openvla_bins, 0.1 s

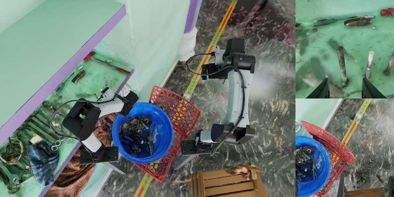R 310 -118 795, -3 1 100, 100 -5 3, 98. L -257 3 963, -77 -32 56, 60 -67 44, 37. Camera 946, -1 -49 -87

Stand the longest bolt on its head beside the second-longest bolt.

128 128 128 128 128 128 255 128 128 128 128 129 128 99
